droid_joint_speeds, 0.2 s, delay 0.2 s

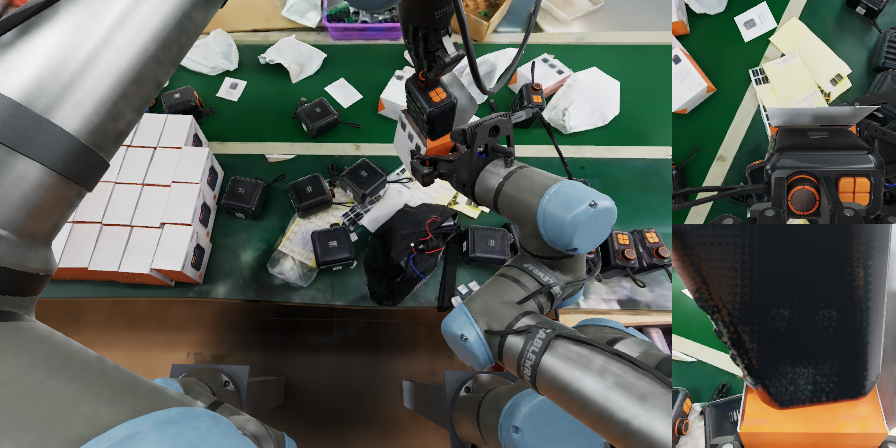R joints -52 -75 -150 8 80 7, 461 -152 225, 75 34 -57, 42 -91 1, 61. L joints -113 -100 -75 -86 82 41, 494 -116 374, 9 -22 -97, -90 -43 1, 25. Camera 76 8 752, 40 2 -92, 2 -100 -2

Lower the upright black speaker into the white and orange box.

[0.00, 0.00, 0.00, 0.00, 0.00, 0.00, 0.77, -0.01, -0.03, 0.04, -0.05, 0.02, -0.01, 1.00]
